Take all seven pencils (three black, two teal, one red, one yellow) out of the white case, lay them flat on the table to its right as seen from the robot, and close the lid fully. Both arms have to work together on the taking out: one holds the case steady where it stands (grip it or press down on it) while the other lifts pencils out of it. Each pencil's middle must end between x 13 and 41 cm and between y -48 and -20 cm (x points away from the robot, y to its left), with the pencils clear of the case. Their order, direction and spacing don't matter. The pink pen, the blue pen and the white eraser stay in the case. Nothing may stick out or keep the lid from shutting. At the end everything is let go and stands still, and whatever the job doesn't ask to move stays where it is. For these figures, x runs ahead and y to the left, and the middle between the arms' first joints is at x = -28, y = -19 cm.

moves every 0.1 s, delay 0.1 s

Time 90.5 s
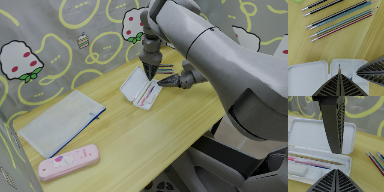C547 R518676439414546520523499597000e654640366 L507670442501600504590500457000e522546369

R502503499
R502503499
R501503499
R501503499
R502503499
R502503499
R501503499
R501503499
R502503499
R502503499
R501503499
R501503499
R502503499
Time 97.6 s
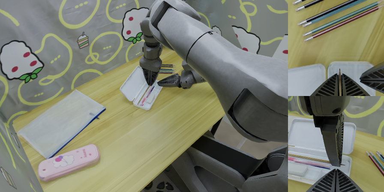C547 R518676440414546520523499597000e654640366 L508680441501600504590501457005e523551371

R501503499
R502503499
R502503499
R501503499
R501503499
R502503499
R502503499
R501503499
R501503499
R502503499
R502503499 L500494500
R501503499 L500488500
R501503499 L501476501
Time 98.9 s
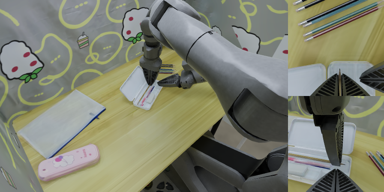C547 R518676440414546520523499597000e654640366 L508678442501600504590501456005e523550370

R502503499 L502469501
R502503499 L502478501
R501503499 L502491500
R501503499 L504499499
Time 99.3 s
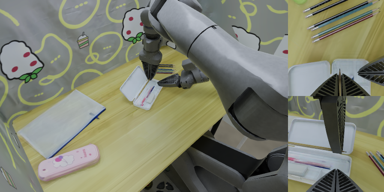C547 R518676440414546520523499597000e654640366 L507670442500600504590502456005e523545369

R502503499 L504499499
R502503499 L504499499
R501503499 L502499500
R501503499
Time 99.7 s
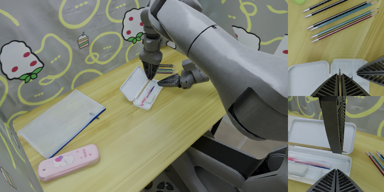C547 R518676440414546520523499597000e654640366 L508670442501600504590501457005e523545369

R502503499
R502503499
R501503499
R501503499
R502503499
R502503499
R501503499 L508496503500508501500
R501503499 L515491505501515501500
R502503499 L519488509502519502500
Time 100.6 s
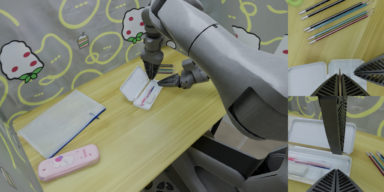C547 R518676440414546520523499597000e654640366 L510669442501600504587500451005e523544369

R502503499 L517488509502519502500
R501503499 L518490510502519502500
R501503499 L519492510502519502500
R501503499 L519494511502519502500
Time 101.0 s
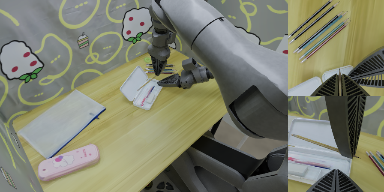C547 R518676440414546520523499597000e654640366 L519665446501600506570504429005e525538369

R502503499 L520495511501519501500
R502503499 L521496511501520501500
R501503499 L520497513502520501500e500501501
R501503499 L520498512502519501500e499503501
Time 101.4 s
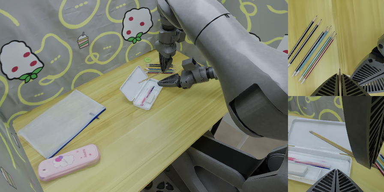C547 R518676440414546520523499597000e654640366 L526663450501600507552506415005e528537369

R501503499 L521502509501518500500
R502503499 L522503510501519501500
R502503499 L522502511502519501500
R501503499 L521504511502519501500e503508503
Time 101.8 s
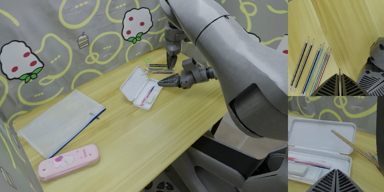C547 R518676440414546520523499597000e654640366 L534662454502600509529508405005e530538370

R501503499 L520505510501519501500
R502503499 L519514509500518500500
R502503499 L517521509501518500500
R501503499 L511532505500513500500
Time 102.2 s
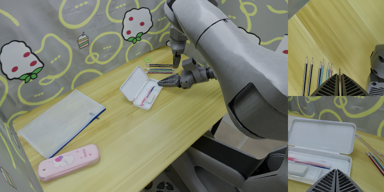C547 R518676440414546520523499597000e654640366 L541665458504599510504510401005e532543372

R501503499 L506536501500508500500
R502503499 L503529499500504500500e499525503
R502503499 L503518499e496517501
R501503499 L500514498
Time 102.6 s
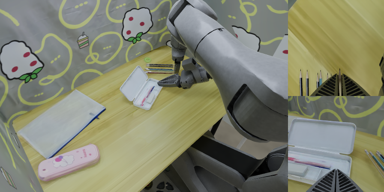C547 R518676440414546520523499597000e654640366 L543676459505599510494511401005e534552373

R501503499 L498510498
R501503499 L499507500
R502503499 L499504500500501500514
R502503499 L499502500500501500507
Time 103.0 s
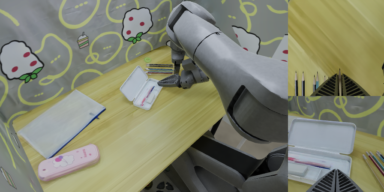C547 R518676440414546520523499597000e654640366 L543679459505599510495510401007e534554374

R501503499
R501503499 L499501500
R502503499 L499502500
R502503499
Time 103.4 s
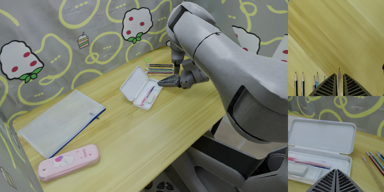C547 R518676440414546520523499597000e654640366 L543679459505599510494510401012e534555374

R501503499
R501503499 L500496500
R501503499 L500492500
R502503499 L500478500
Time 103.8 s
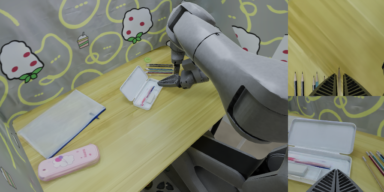C547 R518676440414546520523499597000e654640366 L543678459505599510493510401012e534554373

R502503499 L499466500
R501503499 L499475501
R501503499 L499490502e494497498
R502503499 Le496503499
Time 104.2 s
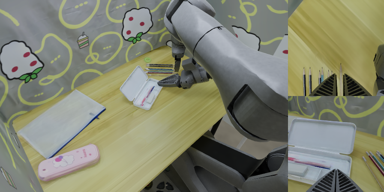C547 R518676440414546520523499597000e654640366 L543669459505599510493510401012e532548373

R502503499 L499502498
R501503499 L499501498
R501503499
R502503499
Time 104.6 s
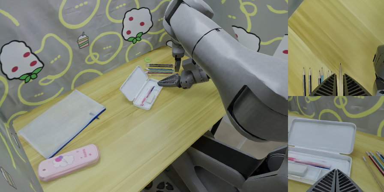C547 R518676440414546520523499597000e654640366 L543670459505599510493510401012e530548372

R502503499
R501503499
R501503499
R502503499
R502503499
R501503499
R501503499 L488495494499492500500
R501503499 L475490488498485500500
R502503499 L477491491499488500500
R502503499 L476491491499488500500
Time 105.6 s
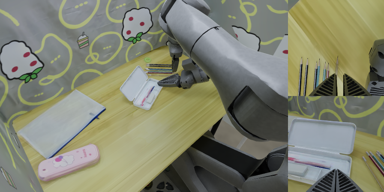C547 R518676440414546520523499597000e654640366 L538668456504600509505508401012e527546371

R501503499 L472489487498484500500
R501503499 L477491490499488500500
R502503499 L477491490499488500520
R502503499 L473489487499484500520
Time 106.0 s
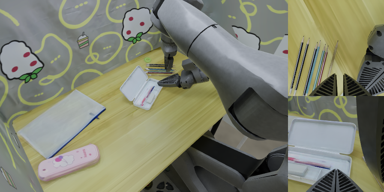C547 R518676440414546520523499597000e654640366 L529664452503600507523507403017e522542368

R501503499 L477491491499487500511
R501503499 L477492490499488500500
R502503499 L473491486498485500500
R502503499 L476492489499488500500
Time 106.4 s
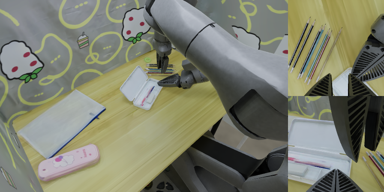C547 R518676440414546520523499597000e654640366 L519661448502600506541505409031e517539366

R501503499 L476493490499488500500
R501503499 L472493486498485500500
R501503499 L475494489499487500500
R502503499 L474494490499487500500
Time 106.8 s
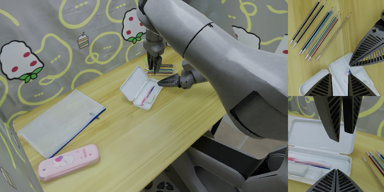C547 R518676440414546520523499597000e654640366 L509658443501600504557503418031e513537363

R502503499 L470494486499485500500
R501503499 L474495488499487500500
R501503499 L473496488499487500500
R501503499 L470496486498485499500
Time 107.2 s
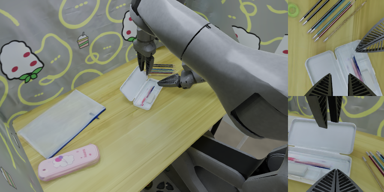C547 R518676440414546520523499597000e654640366 L499656438500600503571502430031e510536361

R502503499 L471496487499487500500
R502503499 L472497486499487500500
R501503499 L470497484498485499500
R501503499 L472497487498487500500
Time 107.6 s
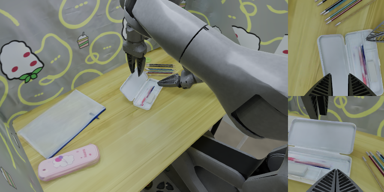C547 R518676440414546520523499597000e654640365 L488654433500600501583500444031e507536359

R502503499 L480510490499490500500
R502503499 L485521491499492499500
R501503499 L490527493499495499500
R501503499 L496529496
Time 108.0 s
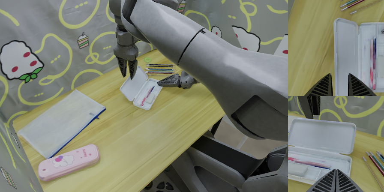C547 R518676440414546520523499597000e654640365 L480658430500600500590500456031e506539359

R502503499 L506517497
R502503499 L513503496
R501503499 L514493493500500500495
R501503498 L514489492500500500495
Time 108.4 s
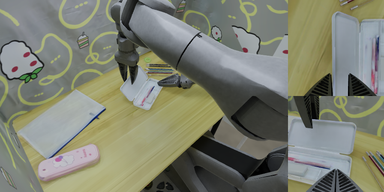C547 R518676440414546520523499597000e654640365 L483662428500600500590500456030e504541358

R501503499 L516488491500500500494
R502503499 L518489491500500500495
R502503499 L520492489500500500495
R501503499 L520494489e498488493
